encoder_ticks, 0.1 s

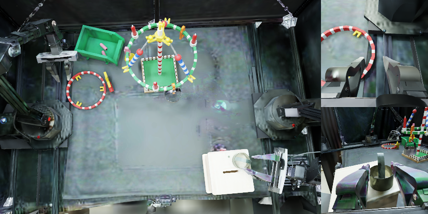R joints 98 20 53 -69 105 166, -187 -303 165, 26 96 9, 96 -26 1, 36. L joints 79 17 30 -9 86 -10, 183 403 52, -70 -3 -71, -4 100 0, 32. Camera -165 19 1052, 21 -1 -98, -4 -100 0
3163,2279,2652,1268,3241,3933,36,2948,2237,2384,1941,3028,1937,32

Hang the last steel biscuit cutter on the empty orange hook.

3156,2271,2660,1265,3238,3938,38,2948,2237,2384,1941,3028,1937,34
